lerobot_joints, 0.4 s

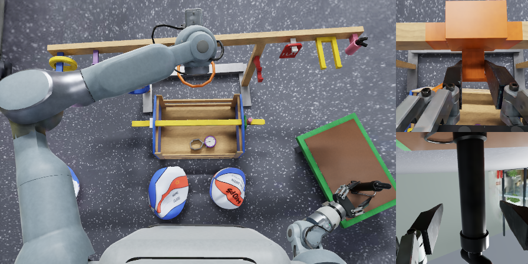R joints -110 71 36 97 -147 -32 -49, 176 -596 229, 50 -85 -18, 86 51 0, 65. L joints -25 -70 65 -83 -144 15 -72, 631 7 418, 50 3 -87, 6 -100 1, 24. Camera 155 -8 1213, 24 1 -97, 0 -100 -1
{"right_j1.pos": -109.6, "right_j2.pos": 70.7, "right_j3.pos": 36.4, "right_j4.pos": 97.4, "right_j5.pos": -147.3, "right_j6.pos": -32.5, "right_j7.pos": -49.0, "right_grip.pos": 64, "left_j1.pos": -24.5, "left_j2.pos": -70.1, "left_j3.pos": 65.4, "left_j4.pos": -83.3, "left_j5.pos": -143.5, "left_j6.pos": 15.3, "left_j7.pos": -72.3, "left_grip.pos": 23}

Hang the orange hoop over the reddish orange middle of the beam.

{"right_j1.pos": -109.6, "right_j2.pos": 70.7, "right_j3.pos": 36.4, "right_j4.pos": 97.4, "right_j5.pos": -147.3, "right_j6.pos": -32.5, "right_j7.pos": -49.0, "right_grip.pos": 64, "left_j1.pos": -24.7, "left_j2.pos": -70.5, "left_j3.pos": 68.0, "left_j4.pos": -82.8, "left_j5.pos": -143.4, "left_j6.pos": 14.1, "left_j7.pos": -70.3, "left_grip.pos": 11}
